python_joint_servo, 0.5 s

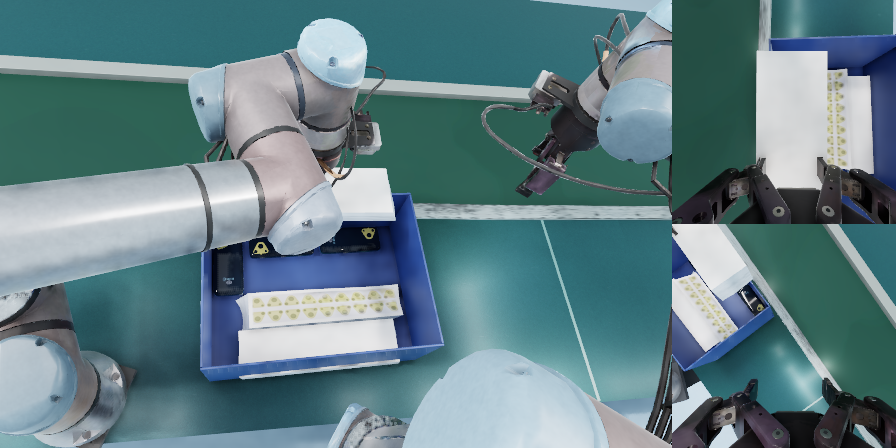R joints 75 -89 92 -93 -89 91, 519 -304 308, 1 0 -100, 97 -26 0, 87. L joints 41 -93 108 -106 -90 201, 400 44 222, 0 0 -100, -94 -35 0, 66. Camera 22 -3 862, 47 -2 -88, 26 -95 16
right.servo_j([1.309, -1.549, 1.603, -1.630, -1.560, 1.587])
right.gripper.move(0.087)
left.servo_j([0.707, -1.621, 1.889, -1.852, -1.578, 3.507])
left.gripper.move(0.066)

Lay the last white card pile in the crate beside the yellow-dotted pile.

left.servo_j([0.526, -1.496, 2.104, -2.194, -1.575, 3.293])
left.gripper.move(0.026)
